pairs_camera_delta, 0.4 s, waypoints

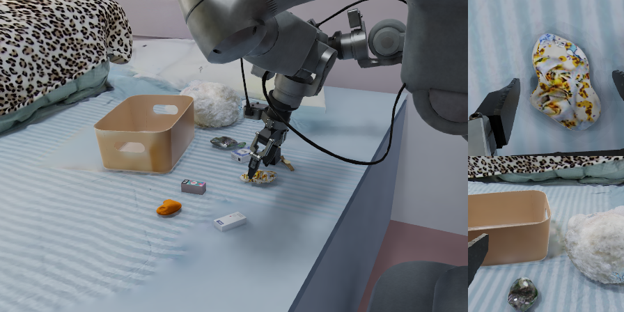R 88 -247 1262, -93 12 35, 29 -37 88, 100. L 57 32 1123, -26 82 52, 50 -34 79, 71. Camera 499, 0 -92 -39

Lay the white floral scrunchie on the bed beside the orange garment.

L: position x=-5 y=+14 z=+8 rotation rx=-0.2 ry=-0.3 rz=+0.1 grip=-39
